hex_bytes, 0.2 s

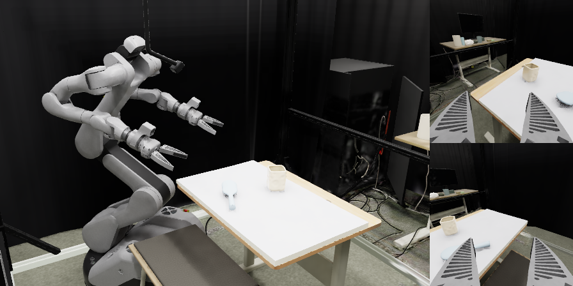R -154 650 1550, 88 34 -34, -36 1 -93, 119. L 16 670 2063, 88 39 -28, -31 3 -95, 119. Camera 880, 0 34 94, 100 0 0

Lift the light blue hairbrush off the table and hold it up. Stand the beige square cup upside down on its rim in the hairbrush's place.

7FA7EB8288417FF7CA5937FD81E83C7EE81480902A
